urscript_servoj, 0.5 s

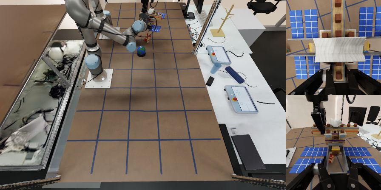R joints 99 -85 124 -163 -39 -49, 472 37 288, 24 83 -51, 96 -28 0, 63. L joints -95 -87 -100 -83 89 12, 458 196 314, 3 -2 -100, -29 -96 1, 32. Camera 434 -1131 991, -1 49 -87, 100 -1 -1
servoj([1.7193, -1.4854, 2.1635, -2.8525, -0.6780, -0.8519]) # right
rq_move(73) # right
servoj([-1.6555, -1.5116, -1.7377, -1.4435, 1.5600, 0.2036]) # left
rq_move(161) # left

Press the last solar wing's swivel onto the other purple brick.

servoj([1.7116, -1.4916, 2.1697, -2.8456, -0.6740, -0.8621]) # right
rq_move(188) # right
rq_move(255) # left
